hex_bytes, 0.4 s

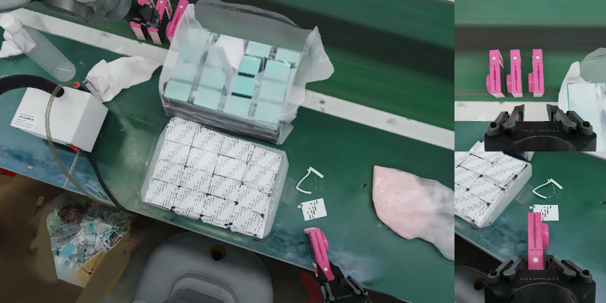R 213 700 -105, -12 82 56, 98 0 22, 23. L -180 592 438, 12 91 39, 96 0 -29, 36. Camera 755, -1 98 22, 100 1 0

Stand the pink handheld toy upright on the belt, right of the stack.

8FB85E78C7EF83383FE7A800800800800800800A39
